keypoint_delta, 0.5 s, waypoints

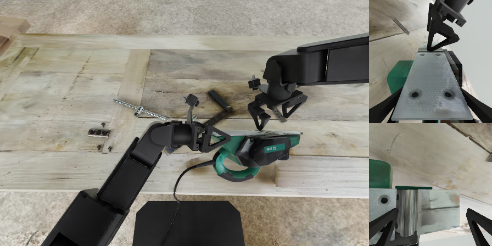R 268 425 253, 17 92 -36, 90 0 43, 99. L 99 413 197, 97 23 7, 23 -79 -56, 74. Base. Camera 547, 0 87 50, 100 0 0

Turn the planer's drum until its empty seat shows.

R498499496496502503503502509 L499501500499510506501497494 B500500500
